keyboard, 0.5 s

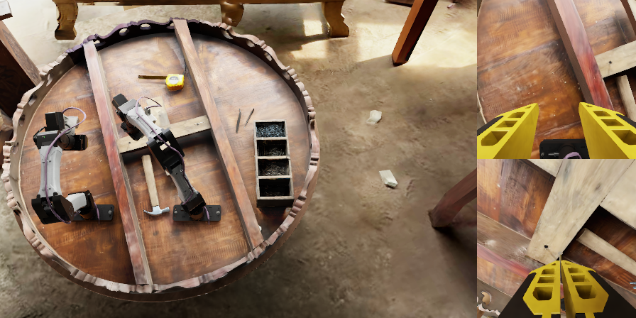R -434 1529 879, -14 99 9, 73 17 -66, 1. L -645 1450 802, 0 89 45, 100 0 -1, 49. Camera 1670, 0 89 45, 100 0 0

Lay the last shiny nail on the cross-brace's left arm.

R> a25 f47 w5 q1 x1
